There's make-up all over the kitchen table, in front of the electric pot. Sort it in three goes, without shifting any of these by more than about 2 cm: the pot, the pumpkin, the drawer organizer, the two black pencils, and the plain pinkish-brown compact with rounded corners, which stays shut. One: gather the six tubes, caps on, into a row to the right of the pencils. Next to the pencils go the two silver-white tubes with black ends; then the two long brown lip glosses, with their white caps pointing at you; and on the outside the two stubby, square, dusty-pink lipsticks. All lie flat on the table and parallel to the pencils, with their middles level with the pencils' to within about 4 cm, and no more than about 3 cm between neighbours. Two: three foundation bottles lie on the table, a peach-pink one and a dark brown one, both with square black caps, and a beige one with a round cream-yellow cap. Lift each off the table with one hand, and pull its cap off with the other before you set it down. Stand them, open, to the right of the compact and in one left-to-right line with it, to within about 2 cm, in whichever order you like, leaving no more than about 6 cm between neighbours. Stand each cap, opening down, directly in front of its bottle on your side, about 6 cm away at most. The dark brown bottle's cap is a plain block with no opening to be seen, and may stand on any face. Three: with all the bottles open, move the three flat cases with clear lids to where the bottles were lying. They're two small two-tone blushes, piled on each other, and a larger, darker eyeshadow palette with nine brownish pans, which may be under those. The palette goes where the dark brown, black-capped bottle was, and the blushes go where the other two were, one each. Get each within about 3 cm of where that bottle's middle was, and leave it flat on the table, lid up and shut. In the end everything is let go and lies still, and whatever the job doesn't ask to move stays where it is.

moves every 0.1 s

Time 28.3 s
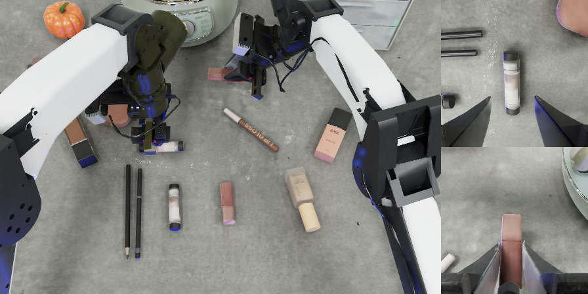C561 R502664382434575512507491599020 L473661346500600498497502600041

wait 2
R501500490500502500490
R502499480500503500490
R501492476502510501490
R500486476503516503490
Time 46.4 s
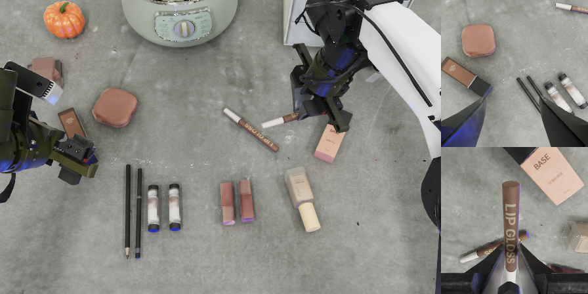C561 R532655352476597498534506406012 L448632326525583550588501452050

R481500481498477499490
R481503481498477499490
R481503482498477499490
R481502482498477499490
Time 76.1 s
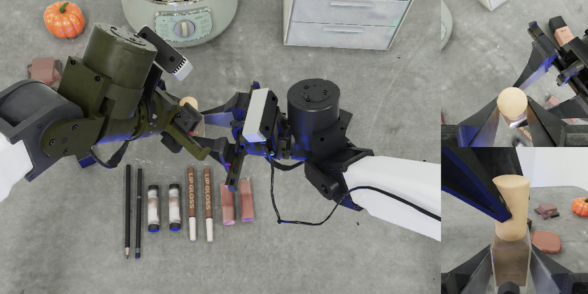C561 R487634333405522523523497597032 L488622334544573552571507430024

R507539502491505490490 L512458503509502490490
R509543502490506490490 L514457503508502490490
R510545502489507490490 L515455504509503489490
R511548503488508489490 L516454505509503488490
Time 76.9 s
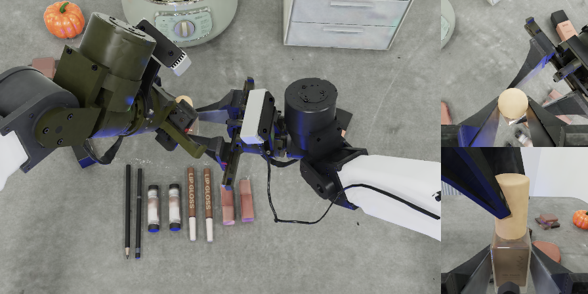C561 R486632333404518522521491597032 L487620333540576550571508430024

R514555502485509487490 L519449506511503485490
R514553501485508487490 L520452506511503485490
R503513498496501497490 L508483501503501494490
R499496501 L502501500
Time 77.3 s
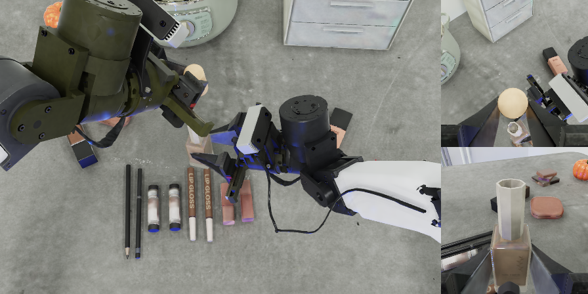C561 R490649333410534525529504596032 L492607335551565557570508429024

R500497500 L502499499
L502497500
L502497500
L501498500
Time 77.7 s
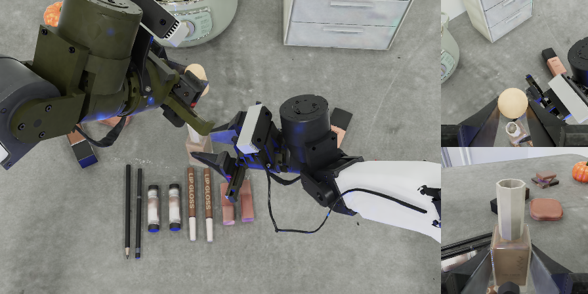C561 R490648333410534526529503596032 L492606335551564557570506429024

hold
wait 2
R495501508500501500490 L492504501500497500490
R490502516500502500490 L483508503499493500490
R486505524500507500490 L476512505497486500490
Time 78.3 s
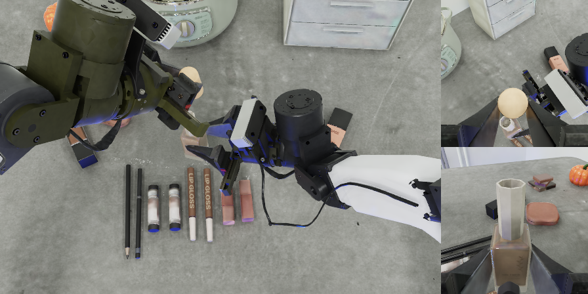C561 R488648336410533527529502596032 L490607335550565557572505431024

R485507528499511500490 L473512506495481500490
R483507531499514500490 L472513506495479500490
R484506533499516501490 L471514506494478501490
R484506533499516501490 L471514505494477501490
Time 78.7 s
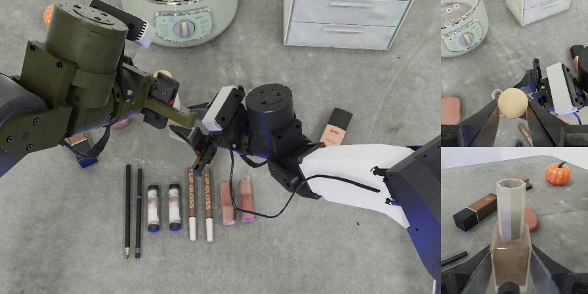C561 R480650348416533543546501589032 L480612336534569564588501453024

R485507532499516501490 L471514505494477501490
R485509532500516501490 L470516505494477501490
R485510532500516501490 L470516504494477502490
R486512531499515501490 L472515504495483502490
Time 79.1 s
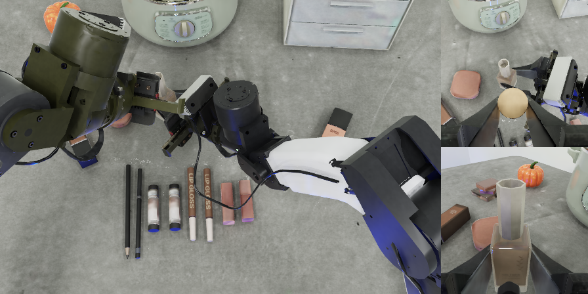C561 R473653360425532558561501579032 L471616338516573566598499478024

R488513527499514501490 L475513503497489501490
R493512519499510500490 L482509502498493501490
R495515513498506500490 L491504501499496501490
R496515511498504500490 L495501500
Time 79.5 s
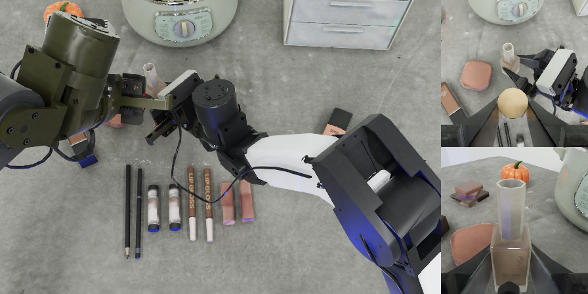C561 R469656365431532565569501573032 L466619338511575565599498485024

R497516510499503500490 L495501500
R498514508 L495501501
R499511505 L496500501
R500510503 L497500500
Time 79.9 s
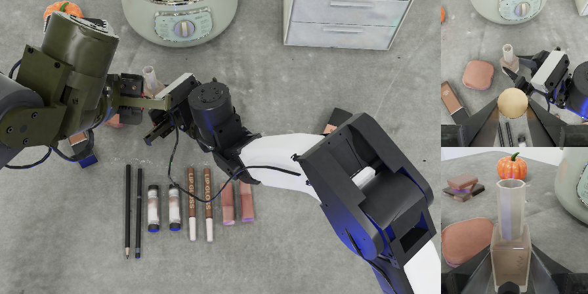C561 R468661368432532566570501572032 L465619338510575565599499486024

R500509502
R501509502
R501509502
R501509502
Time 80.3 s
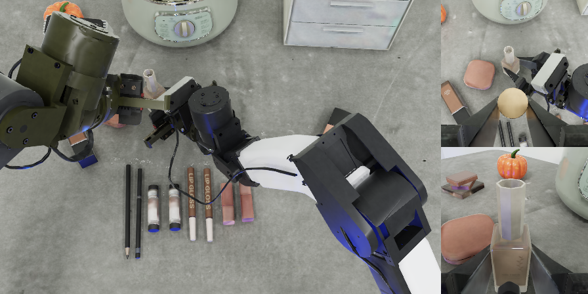C561 R468663368432532566570501572032 L465619338510575565599499486024

R501508502499501501514
R501505502499501501513
R501503502499501500510
R502507501
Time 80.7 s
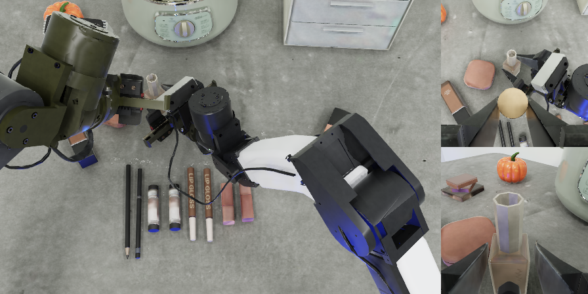C561 R468663368432530566570501571043 L465619338510576565599499486024

R502509500
R502509500
R502507500
R502506500
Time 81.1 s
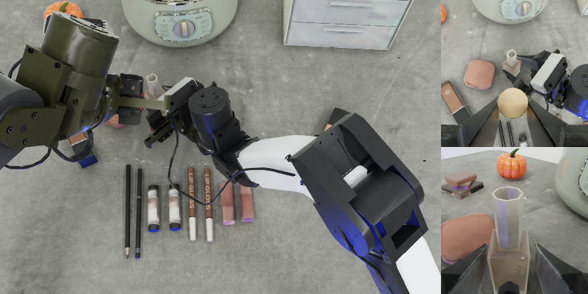C561 R468664368432532566570502571043 L465619338510576565599499486024

R501504500
R501503500
hold
hold
